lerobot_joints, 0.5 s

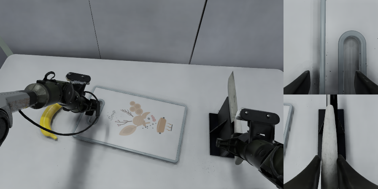R joints 32 72 -37 -37 34 60, 282 -219 160, 58 -2 -81, -5 -100 -1, 18. L joints -7 111 -62 -2 23 2, 409 246 40, 35 -5 -94, -14 -99 0, 55. Camera 18 8 710, 57 6 -82, 10 -99 0
{"right_j1.pos": 31.5, "right_j2.pos": 72.1, "right_j3.pos": -36.7, "right_j4.pos": -36.8, "right_j5.pos": 34.3, "right_j6.pos": 60.0, "right_grip.pos": 18, "left_j1.pos": -7.2, "left_j2.pos": 111.0, "left_j3.pos": -61.5, "left_j4.pos": -1.9, "left_j5.pos": 22.8, "left_j6.pos": 2.5, "left_grip.pos": 55}

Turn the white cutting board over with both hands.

{"right_j1.pos": 31.5, "right_j2.pos": 72.1, "right_j3.pos": -36.6, "right_j4.pos": -36.8, "right_j5.pos": 34.2, "right_j6.pos": 60.0, "right_grip.pos": 0, "left_j1.pos": -7.2, "left_j2.pos": 113.8, "left_j3.pos": -60.7, "left_j4.pos": -1.0, "left_j5.pos": 20.4, "left_j6.pos": 2.4, "left_grip.pos": 56}
